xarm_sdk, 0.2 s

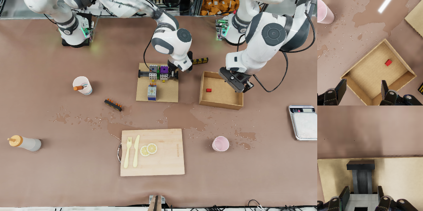R 291 86 37, -2 -13 -99, 100 -5 -1, 50. L 471 362 250, 0 1 -100, -78 -63 -1, 60. Camera 860 27 1056, -34 -1 -94, 0 100 -1
right.set_servo_cartesian([290.5, 86.1, 37.0, -179.4, 7.7, 87.4])
right.set_gripper_position(495)
left.set_servo_cartesian([471.1, 362.2, 250.0, -179.7, 0.2, -51.2])
left.set_gripper_position(599)

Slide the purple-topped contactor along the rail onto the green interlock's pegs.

right.set_servo_cartesian([286.5, 74.4, 43.7, -180.5, 7.9, 87.2])
left.set_servo_cartesian([471.0, 362.4, 249.8, -179.7, 0.2, -51.3])
left.set_gripper_position(601)
